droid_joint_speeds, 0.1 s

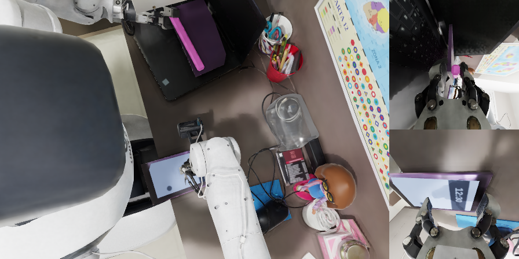R joints 6 -68 -29 -107 -5 -2 65, 259 -59 14, -14 0 -99, 99 -3 -14, 111. L joints 144 -34 -99 -108 -45 -34 -4, 308 383 83, 94 -29 -20, 18 -9 98, 26. Camera 233 -99 1005, 4 15 -99, 96 -27 0

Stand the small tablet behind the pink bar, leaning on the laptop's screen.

[0.03, 0.01, 0.03, 0.01, 0.02, -0.04, 0.01, 0.09, -0.02, -0.01, 0.03, 0.01, 0.00, 0.00, 0.00, 1.00]
